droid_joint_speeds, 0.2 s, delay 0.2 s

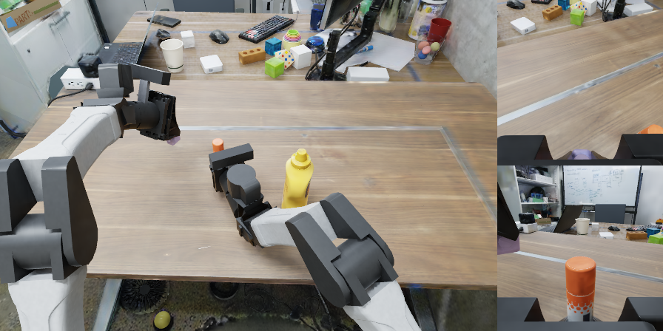R joints 35 155 102 52 12 0, 588 122 25, 92 39 -2, 39 -92 -1, 24. L joints 4 132 115 -21 27 17, 609 234 119, 74 -39 -55, -44 -89 4, 20. Camera 12 26 638, 68 3 -73, 2 -100 -1

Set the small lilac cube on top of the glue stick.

[0.00, 0.00, 0.00, 0.00, 0.00, 0.00, 1.00, -0.15, 0.05, 0.06, -0.05, 0.11, 0.06, 0.91]
